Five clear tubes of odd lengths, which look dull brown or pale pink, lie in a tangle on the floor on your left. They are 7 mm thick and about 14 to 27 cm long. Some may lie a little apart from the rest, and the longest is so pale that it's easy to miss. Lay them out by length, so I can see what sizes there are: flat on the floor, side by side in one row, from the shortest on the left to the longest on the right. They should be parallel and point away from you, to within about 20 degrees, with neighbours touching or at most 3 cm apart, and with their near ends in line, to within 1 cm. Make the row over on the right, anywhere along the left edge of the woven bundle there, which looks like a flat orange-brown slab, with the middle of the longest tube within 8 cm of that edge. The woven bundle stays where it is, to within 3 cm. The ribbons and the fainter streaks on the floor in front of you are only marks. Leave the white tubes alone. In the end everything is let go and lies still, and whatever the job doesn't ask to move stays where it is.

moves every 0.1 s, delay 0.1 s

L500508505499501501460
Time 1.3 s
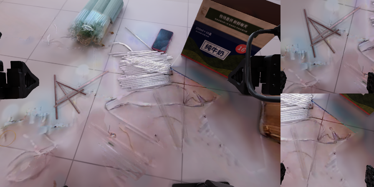C564 R564563292494586550600503507094 L434567287496588548600502505094

L500517510499502501460
L499532518495509504460
L499541525492517508468
L499549534489528513477
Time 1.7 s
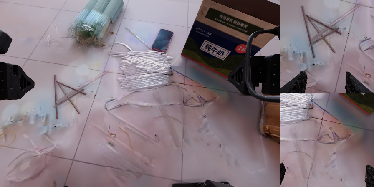C564 R564563292494586550600503507094 L434573289497590544600502502039

L498555537486537516492
L497558538485543516500
L497559537484547516500
L497560533484549513500
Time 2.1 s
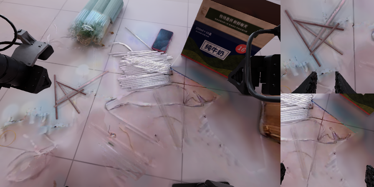C564 R564563292494586550600503507094 L433592299499596529594510469024

L498558531484550511500
L498552526487545508500
L498547523491539506500
L499540514495528504500
